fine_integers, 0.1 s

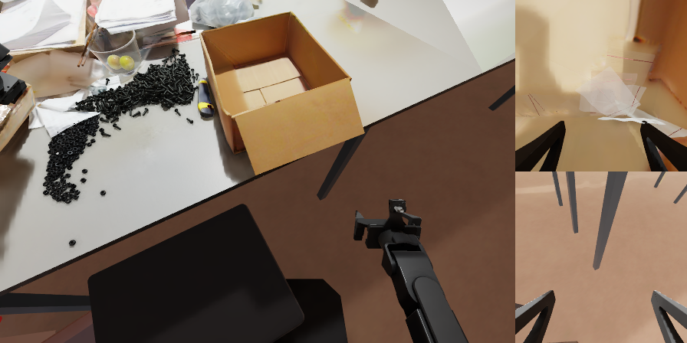R 421 -292 -135, 82 -11 -56, -3 -99 14, 99. L 608 634 56, 7 48 -88, 99 -11 1, 76. Base. Camera 218 24 455, 50 1 -87, 0 -100 -1
42135,-29159,-13538,26561,534,13953,9924,60784,63383,5585,-20591,-18440,-5431,7556,0,0,0

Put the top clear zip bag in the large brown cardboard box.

42133,-29153,-13545,26565,548,13951,9924,60915,63840,5193,-20591,-18440,-5431,7582,-3,-1,5
